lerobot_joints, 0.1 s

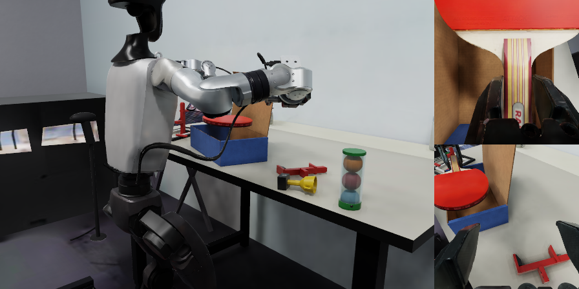R joints 11 -75 -35 8 55 19 76, 246 -273 206, 58 73 -36, 78 -62 -1, 73. L joints -85 54 -65 13 -28 22 -82, 292 66 123, -17 -44 -88, -95 30 3, 26. Camera -491 -902 317, 62 75 -23, 77 -64 0
{"right_j1.pos": 11.2, "right_j2.pos": -74.8, "right_j3.pos": -35.1, "right_j4.pos": 8.5, "right_j5.pos": 55.2, "right_j6.pos": 19.4, "right_j7.pos": 75.9, "right_grip.pos": 92, "left_j1.pos": -85.0, "left_j2.pos": 54.0, "left_j3.pos": -65.5, "left_j4.pos": 12.7, "left_j5.pos": -28.3, "left_j6.pos": 22.5, "left_j7.pos": -82.2, "left_grip.pos": 32}

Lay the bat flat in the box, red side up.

{"right_j1.pos": 11.3, "right_j2.pos": -74.9, "right_j3.pos": -35.1, "right_j4.pos": 8.5, "right_j5.pos": 55.3, "right_j6.pos": 19.4, "right_j7.pos": 75.9, "right_grip.pos": 92, "left_j1.pos": -85.8, "left_j2.pos": 54.1, "left_j3.pos": -67.6, "left_j4.pos": 16.8, "left_j5.pos": -28.5, "left_j6.pos": 18.4, "left_j7.pos": -82.2, "left_grip.pos": 2}
